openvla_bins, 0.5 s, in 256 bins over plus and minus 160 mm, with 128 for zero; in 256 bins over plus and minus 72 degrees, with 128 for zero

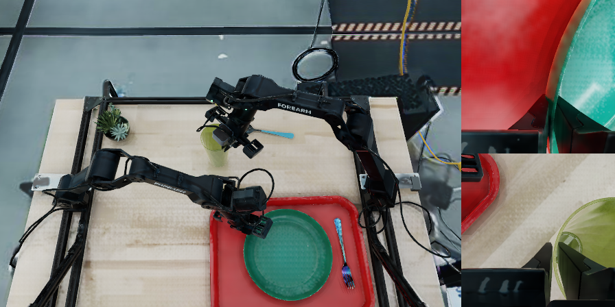R -14 -17 1013, -33 61 72, -70 -67 25, 4. L 63 227 1023, 46 59 66, 73 16 -66, 2. Camera 1060, 0 -42 -91

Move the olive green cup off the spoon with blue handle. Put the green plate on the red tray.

129 128 128 128 128 128 0 130 129 132 128 128 128 0
